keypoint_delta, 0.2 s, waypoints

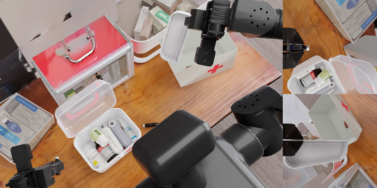R 166 924 672, -8 83 56, -98 -16 10, 2. L -285 1135 252, 9 89 45, 97 -19 17, 15. Camera 1305, 0 91 41, 100 0 0

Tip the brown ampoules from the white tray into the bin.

R476519473486516466495516469 L501500500485503497513498502
